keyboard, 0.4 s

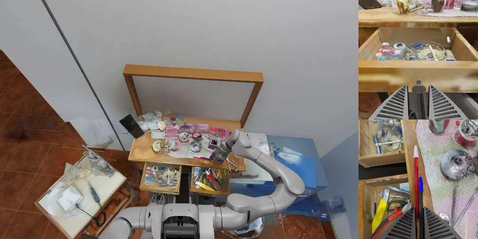R 178 1239 530, -32 95 6, 25 2 97, 12. L -165 1395 340, 9 53 84, 99 0 -11, 35. Camera 1334, -2 83 56, 100 2 0

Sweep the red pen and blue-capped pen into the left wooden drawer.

R> a98 f22 s24 q16 j4 x7
